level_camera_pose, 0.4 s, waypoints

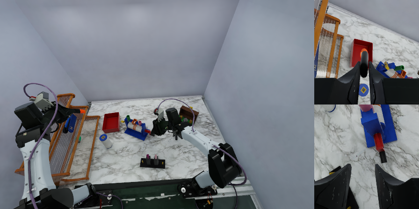R -34 718 427, -79 52 32, 52 30 80, 41. L -485 520 437, -4 33 94, 88 -43 19, 12. Camera 879, -1 74 68, 100 2 0
R491680357421552532552530580041 L379630359496533594588457519012

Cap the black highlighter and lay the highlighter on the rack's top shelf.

R491688361431566529546510588041 L365622364479523595594479526000
